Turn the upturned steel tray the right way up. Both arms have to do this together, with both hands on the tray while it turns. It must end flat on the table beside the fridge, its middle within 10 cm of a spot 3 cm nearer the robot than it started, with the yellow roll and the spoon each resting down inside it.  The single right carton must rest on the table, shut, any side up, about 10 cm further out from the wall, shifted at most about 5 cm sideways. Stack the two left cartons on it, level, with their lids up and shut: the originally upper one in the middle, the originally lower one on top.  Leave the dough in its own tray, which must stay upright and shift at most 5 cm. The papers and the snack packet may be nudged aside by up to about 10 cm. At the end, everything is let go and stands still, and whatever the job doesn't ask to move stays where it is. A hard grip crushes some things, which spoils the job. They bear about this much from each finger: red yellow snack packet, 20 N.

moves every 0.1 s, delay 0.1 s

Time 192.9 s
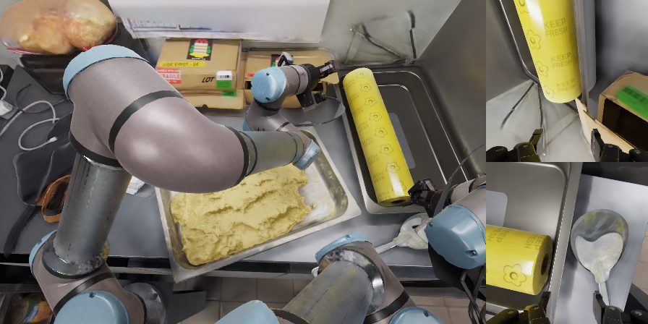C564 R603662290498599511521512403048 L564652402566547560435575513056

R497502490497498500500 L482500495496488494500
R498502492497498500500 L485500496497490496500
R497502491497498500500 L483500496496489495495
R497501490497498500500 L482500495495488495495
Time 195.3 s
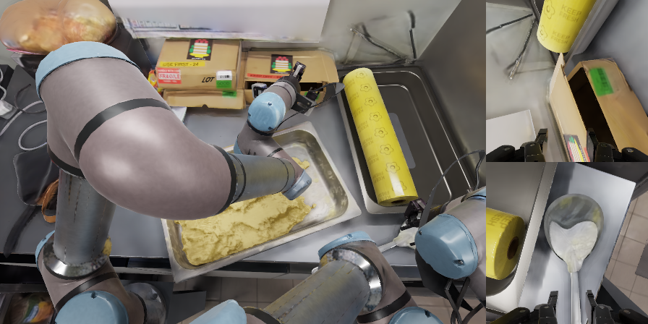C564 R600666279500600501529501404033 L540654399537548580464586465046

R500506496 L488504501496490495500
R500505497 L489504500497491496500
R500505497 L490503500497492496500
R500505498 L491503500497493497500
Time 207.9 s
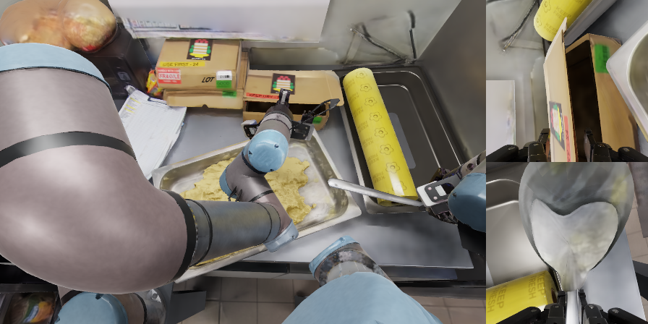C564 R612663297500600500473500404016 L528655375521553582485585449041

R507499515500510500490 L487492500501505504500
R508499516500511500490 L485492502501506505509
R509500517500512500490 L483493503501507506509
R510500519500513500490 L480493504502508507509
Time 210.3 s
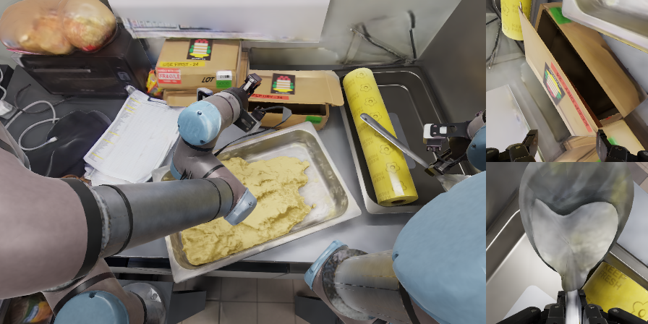C564 R625663322500600500421500438016 L503646379533557575442575469068

R509500518500512500490 L482494504502507506505
R509501518500512500490 L482494505501507506505
R510501520500514500490 L480494505502508507505
R511501521500515500490 L478494506502508508505
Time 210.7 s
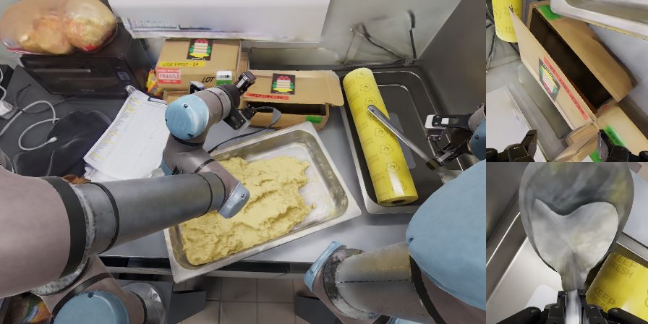C564 R628663327500600500415500447016 L498645380535558574436572473071

R509500517500512500490 L483494505501507506500
R509500518500512500490 L482494505501507506505
R509500518500512500490 L482494506501507506505
R509500520500513500490 L480494507502507506505
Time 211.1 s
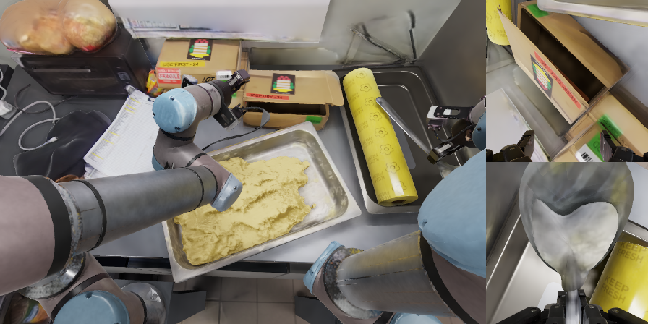C564 R630663331500600500410500456016 L494644381536559573431569478074

R510501521500515500490 L479494508502508507505
R508501517500512500490 L483494507502506505500
R508502517500512500490 L483495507502507506500
R509502518500512500490 L482495508501507506500
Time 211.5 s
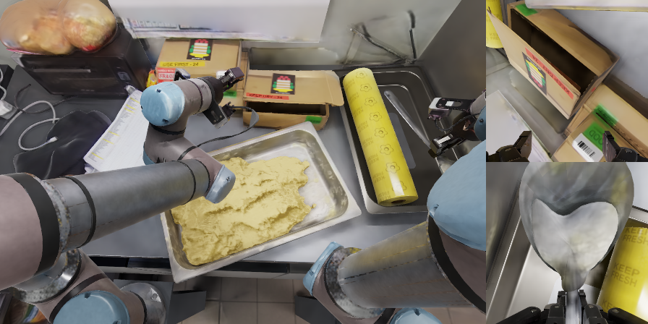C564 R632663336500600500406500467016 L489643383537560571426565484079

R510503519500513500490 L480495509501507506500
R510504521500515500490 L479495509501507506500
R508503516500512500490 L483495508501506505500
R508506516500511500490 L483496508502506505505
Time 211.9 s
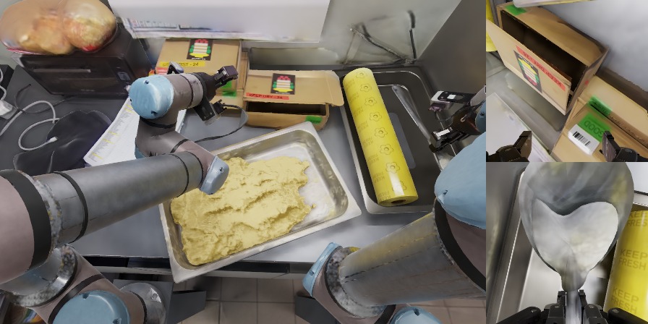C564 R634664340500600500403500477016 L485643385538562569422561488079

R507509515500510500490 L483496509502506505505
R506508512501508500490 L486496507501504504505
R505512511501507500490 L485497508501505504507
R504515509501506500490 L484497509501505504500
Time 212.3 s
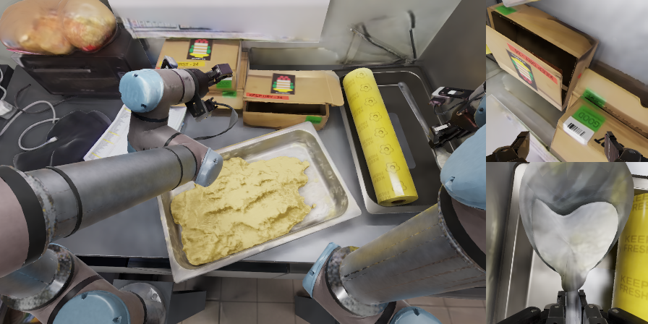C564 R636666343500600500401500486016 L481642386539562568419558493083

R504519508500505500490 L482497511501506505500
R504521508500505500490 L480497512502506505500
R503517506500504500490 L484498510501505504500
R502518505500503500490 L483499510501505504500
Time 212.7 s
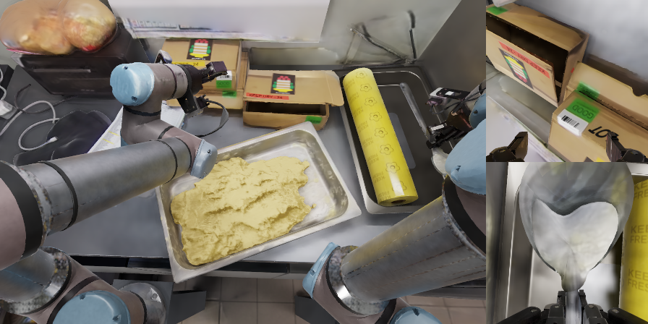C564 R637670345500600500400500490016 L477641389539563567416555497086

R501519503 L483500511501505504500
R500522502 L482500512501505504500
R500524501 L481500513501505505500
R500519500 L484500510501504504500
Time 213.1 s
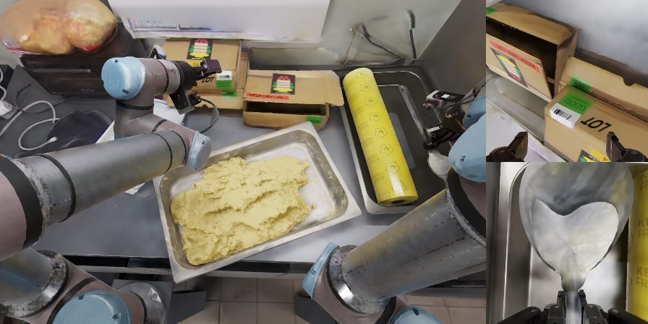C564 R638673346500600500400500492016 L473641391540564566415552501086

R500520500 L484501511501504504500
R500520500 L484501512501504504500
R500522500 L483502513501504504500
R500523500 L481502514501504504500
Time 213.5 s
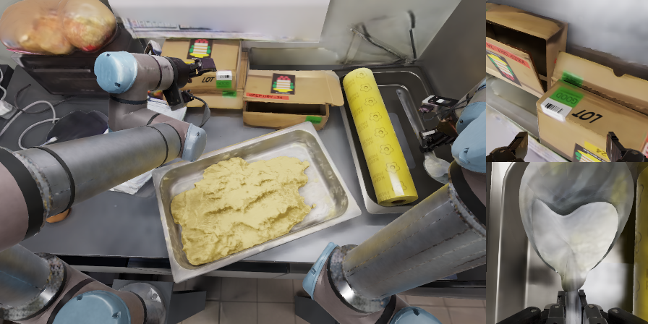C564 R638679346500600500400500492016 L469642394540565565413549505086

R500524500 L481502515501504504500
R500524500 L480502515501504504500
R499519500 L485501512501504503500
R499517500 L485502513500503503500
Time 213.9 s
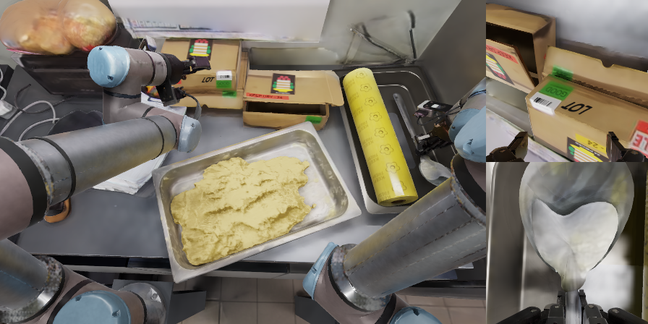C564 R638684346500600500400500492016 L464642397540566564411546508086

R499515499 L484502513500503503500
R499514500 L483502515500504503500
R500515500 L482503516501504503500
R500511500 L486502512501503502500
